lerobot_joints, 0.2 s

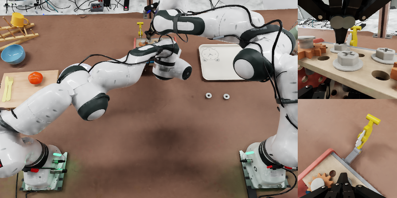R joints 32 44 6 -76 16 141 -15, 637 13 162, 14 40 -90, 68 -71 -21, 0. L joints -61 68 6 -55 63 105 -111, 605 5 86, 76 49 -43, 47 -87 -15, 32. Camera -188 -2 1049, 44 2 -90, -1 -100 -2
{"right_j1.pos": 32.2, "right_j2.pos": 44.4, "right_j3.pos": 6.4, "right_j4.pos": -75.7, "right_j5.pos": 15.8, "right_j6.pos": 140.5, "right_j7.pos": -14.9, "right_grip.pos": 0, "left_j1.pos": -60.9, "left_j2.pos": 67.8, "left_j3.pos": 5.9, "left_j4.pos": -55.4, "left_j5.pos": 62.8, "left_j6.pos": 105.3, "left_j7.pos": -111.4, "left_grip.pos": 35}

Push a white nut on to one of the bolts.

{"right_j1.pos": 32.0, "right_j2.pos": 45.2, "right_j3.pos": 6.8, "right_j4.pos": -77.0, "right_j5.pos": 15.9, "right_j6.pos": 139.7, "right_j7.pos": -15.9, "right_grip.pos": 0, "left_j1.pos": -60.9, "left_j2.pos": 67.7, "left_j3.pos": 6.0, "left_j4.pos": -55.4, "left_j5.pos": 62.9, "left_j6.pos": 105.2, "left_j7.pos": -111.4, "left_grip.pos": 0}
